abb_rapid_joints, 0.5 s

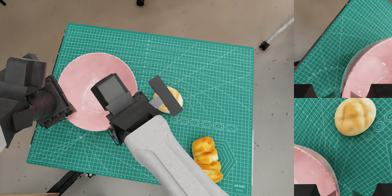R joints 43 118 90 -46 11 88, 326 69 65, 33 4 -94, -68 -68 -27, 32. L joints -4 92 58 -31 -2 -41, 338 207 73, 42 2 -91, 56 -79 25, 30. Camera 197 -14 690, 32 4 -95, 13 -99 0
T_ROB_R: MoveAbsJ [42.9,118.3,90.1,-45.9,11.0,87.8], vmax, fine, tool0;
T_ROB_R: g_MoveTo 31.6;
T_ROB_L: MoveAbsJ [-3.7,92.3,57.8,-30.5,-2.3,-41.0], vmax, fine, tool0;
T_ROB_L: g_MoveTo 29.9;

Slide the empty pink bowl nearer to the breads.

T_ROB_R: MoveAbsJ [43.1,116.8,90.4,-49.2,11.2,87.9], vmax, fine, tool0;
T_ROB_R: g_MoveTo 30.1;
T_ROB_L: MoveAbsJ [-3.4,91.8,58.2,-32.8,-1.4,-41.0], vmax, fine, tool0;
T_ROB_L: g_MoveTo 29.7;
